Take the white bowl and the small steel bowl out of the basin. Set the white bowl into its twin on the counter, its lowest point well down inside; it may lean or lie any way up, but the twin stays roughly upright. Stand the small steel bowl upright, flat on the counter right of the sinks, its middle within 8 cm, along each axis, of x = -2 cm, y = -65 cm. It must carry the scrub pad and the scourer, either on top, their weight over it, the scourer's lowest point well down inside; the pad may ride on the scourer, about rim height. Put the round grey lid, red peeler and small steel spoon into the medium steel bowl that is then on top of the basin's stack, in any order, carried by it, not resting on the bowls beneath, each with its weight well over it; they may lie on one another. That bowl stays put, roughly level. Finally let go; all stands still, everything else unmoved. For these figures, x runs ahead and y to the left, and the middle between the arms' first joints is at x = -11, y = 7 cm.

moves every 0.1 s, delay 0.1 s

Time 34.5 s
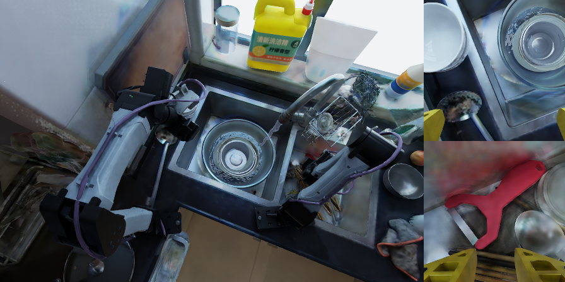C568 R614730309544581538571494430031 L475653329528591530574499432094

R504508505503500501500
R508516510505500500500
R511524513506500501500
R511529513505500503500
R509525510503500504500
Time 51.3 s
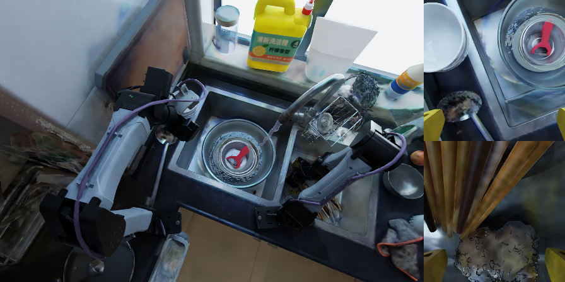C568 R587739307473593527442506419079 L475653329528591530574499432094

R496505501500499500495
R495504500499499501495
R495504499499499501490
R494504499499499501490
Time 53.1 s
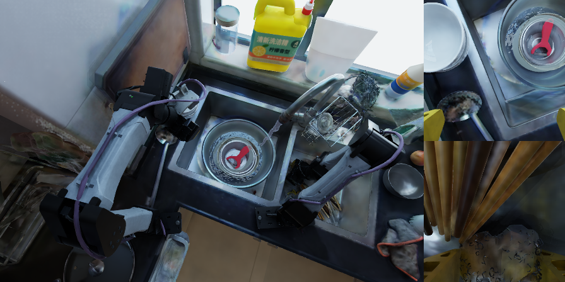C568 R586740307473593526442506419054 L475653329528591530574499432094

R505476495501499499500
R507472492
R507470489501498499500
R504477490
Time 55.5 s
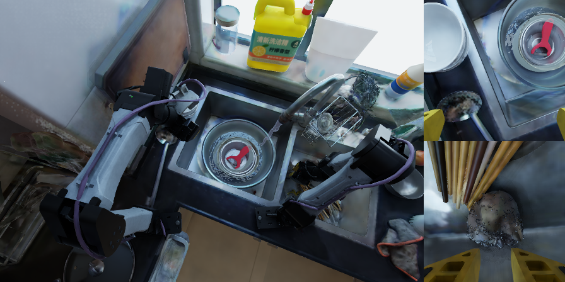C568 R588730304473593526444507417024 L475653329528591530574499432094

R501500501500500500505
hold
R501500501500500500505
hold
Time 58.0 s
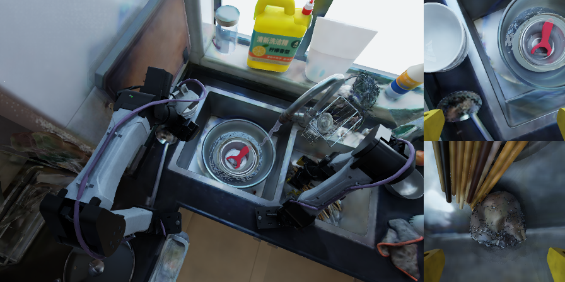C568 R588730305473592527444508418083 L475653329528591530574499432094

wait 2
R498507501497497502500
R497514504494494504500
R496519506495495503500
R496518507497496501500
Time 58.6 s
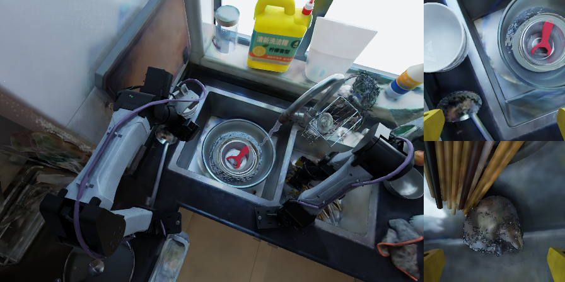C568 R587733305470592523445503417083 L475653329528591530574499432094

R495515505
R500510505
R504508508502499497500
R505507510503499496500
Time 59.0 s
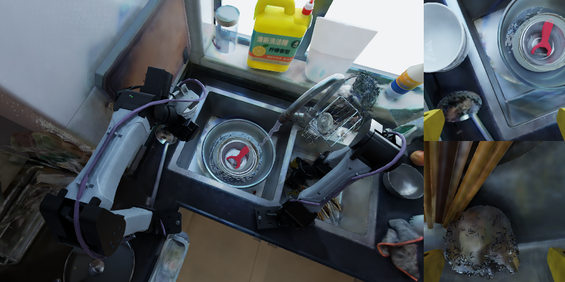C568 R584738304466592519447498415083 L475653329528591530574499432094

R504509510502499497500
R502509509502499497500
R503507508502500497500
R504505508502500497500
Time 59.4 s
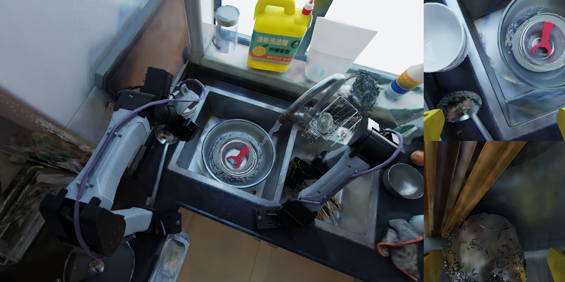C568 R584740305467592519447499415083 L475653329528591530574499432094

R504504507502500497500
R503504506
R503504506
R503503506
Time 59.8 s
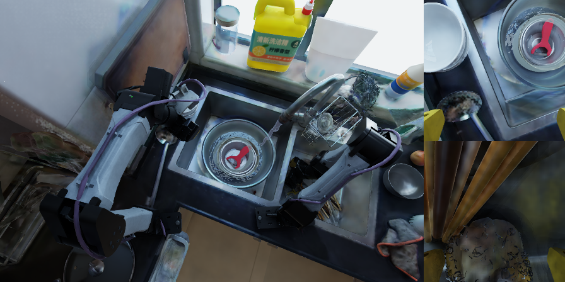C568 R584741306468592520447500416083 L475653329528591530574499432094

R503502505
R503501505
R503501505
R503501505
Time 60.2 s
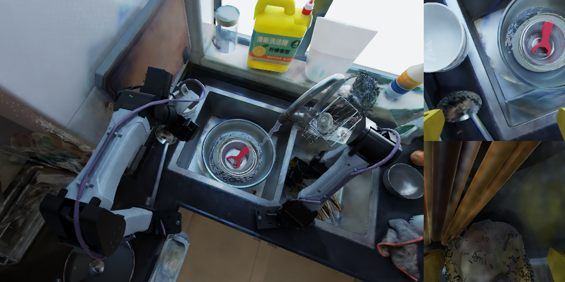C568 R584742306468593520446500416083 L475653329528591530574499432094

R503501504
R503501503
R502500501
hold
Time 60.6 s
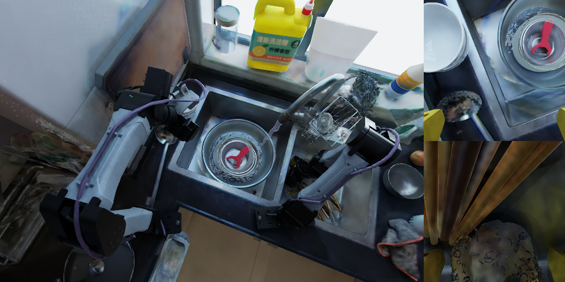C568 R584742307469593521447502415083 L475653329528591530574499432094

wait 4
R499500500500500501495
R499500500500500501495
R500500500500499500492
R500500499500499500492
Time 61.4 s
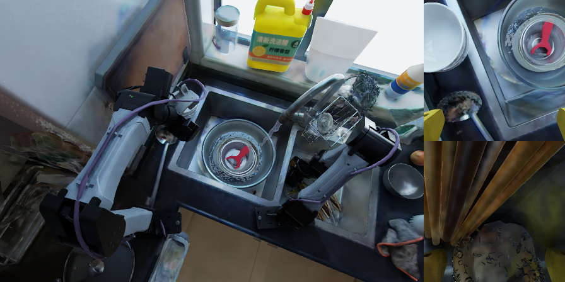C568 R585742307469593521447502415078 L475653329528591530574499432094

R500500499500500500492
R500500500500500500492
R500500500500500500492
R500500499500500500492
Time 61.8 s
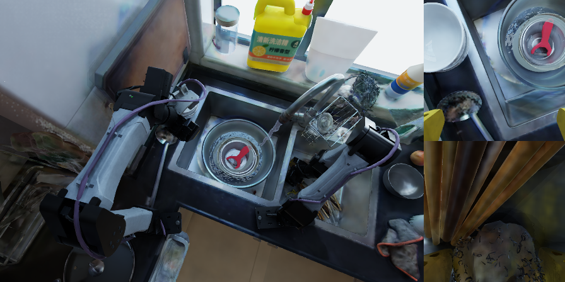C568 R585742307469593521447502415067 L475653329528591530574499432094

R500500500500500500492
R500500500500500500492
R500500500500500500492
R500500499500500500492
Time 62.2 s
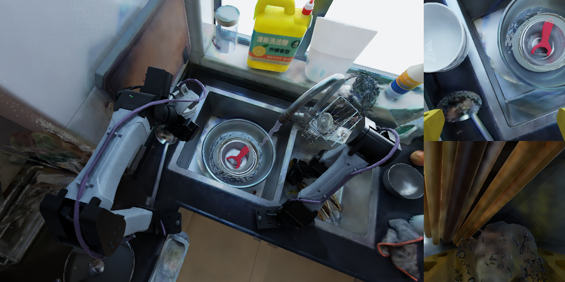C568 R585742307469593521447502415056 L475653329528591530574499432094

R500500499500500500492
R500500500500500500492
R499500500500500500495
R500500500500500500495
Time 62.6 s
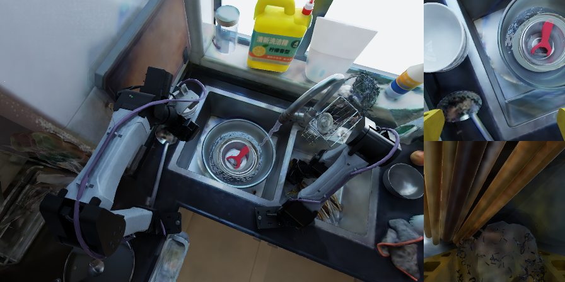C568 R585742307469593521447502415053 L475653329528591530574499432094

R500500500500500500506
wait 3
R500499499
R500498499
R500496499
R500493499
R500493499
R501494501
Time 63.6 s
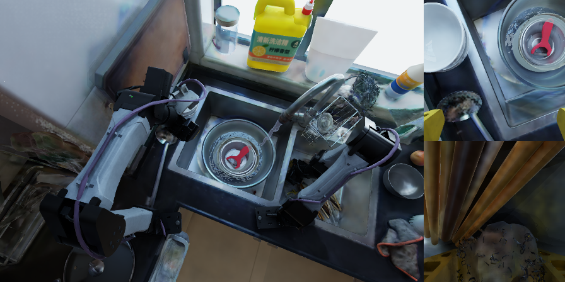C568 R584742307469593521447501415053 L475653329528591530574499432094

R502494502
R503494503
R504494503
R504494503
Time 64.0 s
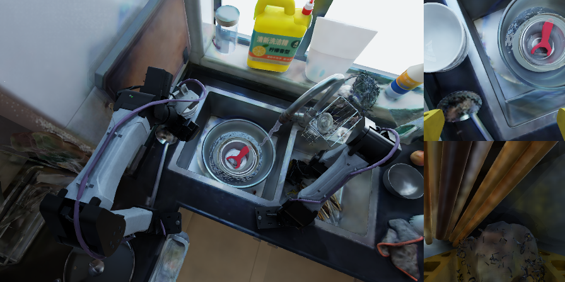C568 R584742307468593520447501415053 L475653329528591530574499432094

R503495503
R502497502
hold
hold
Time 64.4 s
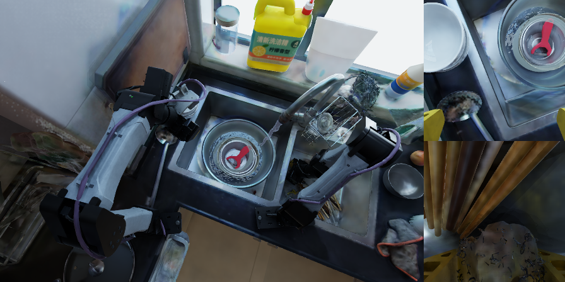C568 R584740307469593521447502415053 L475653329528591530574499432094

hold
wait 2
R502490497502500500500
R504481494504500499500
R510467490506499498500
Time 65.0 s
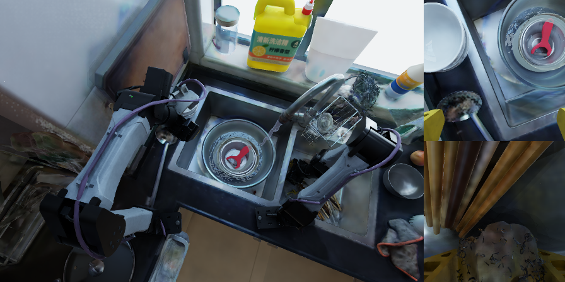C568 R585739307470593521448502415053 L475653329528591530574499432094

R512460487507498497500
R518452483507495496500
R523448481506492495500
R526446478504489495500
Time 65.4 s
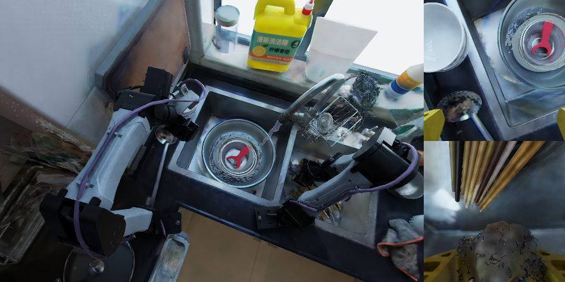C568 R592725303476593529448513416053 L475653329528591530574499432094

R527447476501487494500
R530448476499485494500
R532448475497484493500
R534449475495483493500
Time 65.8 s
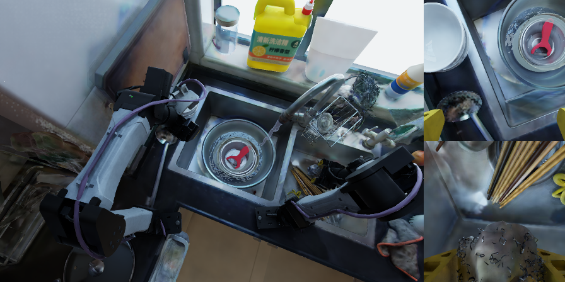C568 R605707298484594531457522412053 L475653329528591530574499432094

R535449476494483493500
R537451478493482493500
R540452479491482494500
R545455481490482494500
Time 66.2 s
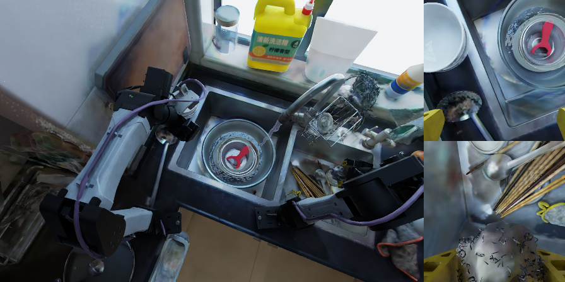C568 R620691292491596526473523407053 L475653329528591530574499432094

R549460482489482494500
R544476483489484497500
R539487484489487499500
R537492486490489499500
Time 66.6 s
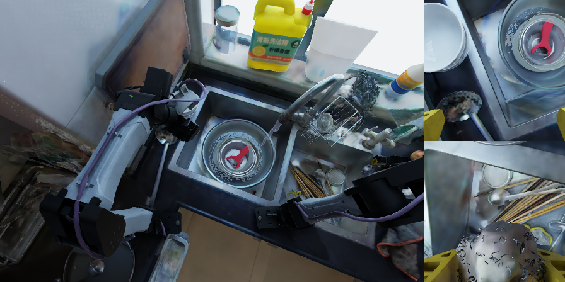C568 R638676290499598518490517402053 L475653329528591530574499432094

R527497490493492500500
R531499492494492498500
R535501492494493497500
R546501493494493496500
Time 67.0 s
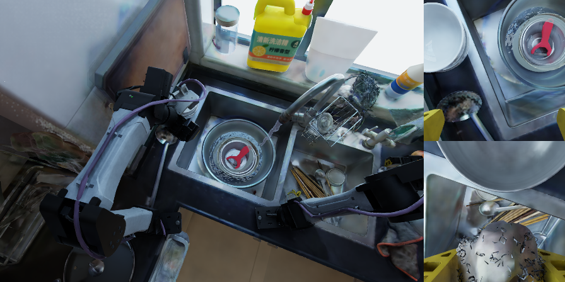C568 R647673287500599511499511401053 L475653329528591530574499432094

R538503494495494496500
R538507495495494496500
R537512496494494496500
R543514498494494495500
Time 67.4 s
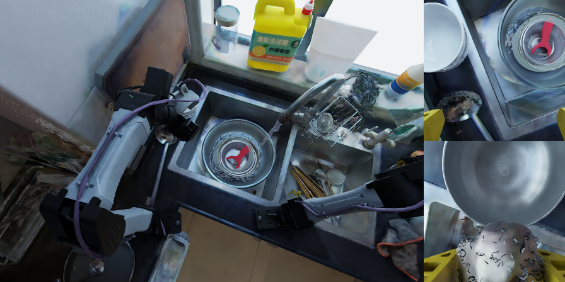C568 R658673287504600506506506400053 L475653329528591530574499432094

R534514498495496495500
R523518498496497497500
R516521498498498497500
R517525499499499497500
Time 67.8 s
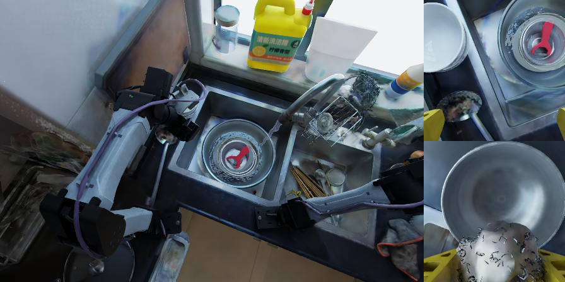C568 R665676287506600502511501401053 L475653329528591530574499432094

R516527500499500497500
R514525500
R512523499
R510521500
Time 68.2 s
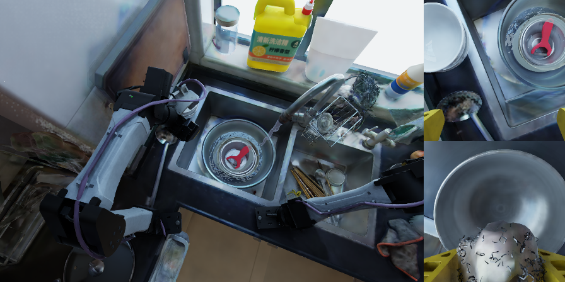C568 R667680287508600501512501401053 L475653329528591530574499432094

R509522500
R508523500
R509522500
R509520500
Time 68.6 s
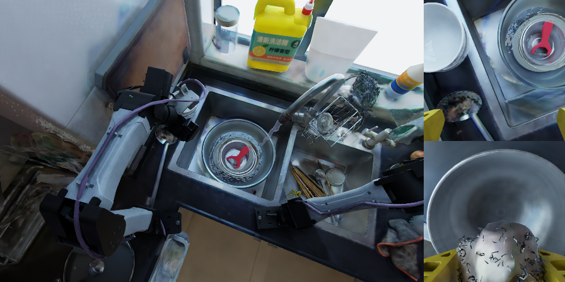C568 R667682287508600501512500401053 L475653329528591530574499432094

R509517500500500499514
R508515500500500499513
R507514500500500499509
R507514499
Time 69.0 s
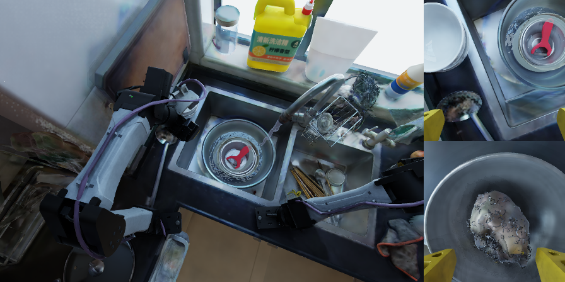C568 R668684287509600502512500401065 L475653329528591530574499432094

R506513499
R506511499
R504507499
R502503499
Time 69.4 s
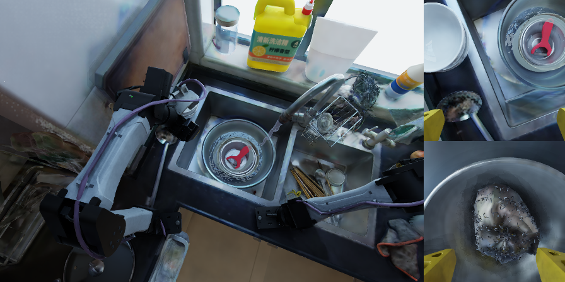C568 R669686287509600502512500401065 L475653329528591530574499432094

hold
hold
hold
hold
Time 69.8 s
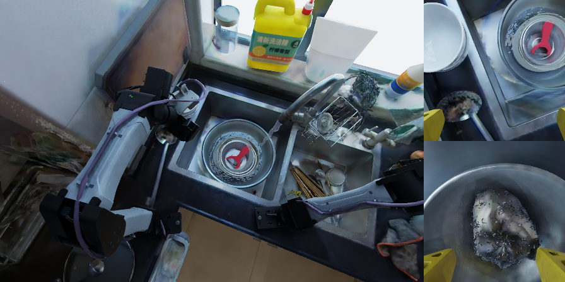C568 R670687287509600501512500401065 L475653329528591530574499432094

R499486500
R498473500
R485468498499498500500
R473467497499496499500
R464471496499494500500
R460476496498493498500
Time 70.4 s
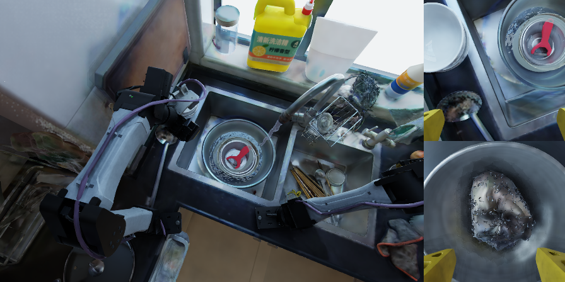C568 R665683285507600500513499401065 L475653329528591530574499432094

R462484497498492496500
R459492498498491496500
R475492503499492495500
R480495505499491493500
